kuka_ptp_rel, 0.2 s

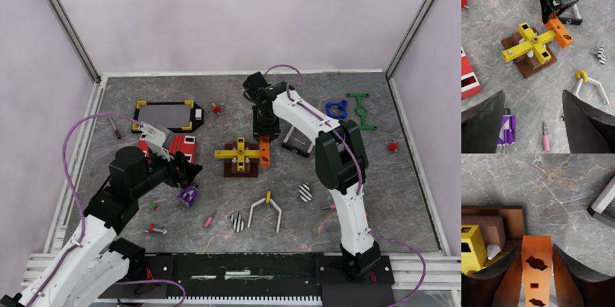R joints 31 128 110 -58 8 30, 401 -73 70, 28 1 -96, -1 -100 -1, 29. L joints -25 41 33 -11 15 -12, 234 140 212, 72 -62 -32, -55 -79 28, 59. Camera -172 6 956, 50 3 -86, 1 -100 -3

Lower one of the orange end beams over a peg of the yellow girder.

R: PTP_REL {A1 -0.05, A2 0.40, A3 0.37, A4 -0.30, A5 -0.08, A6 0.04}
R: GRIP(15.4)
L: GRIP(59.7)
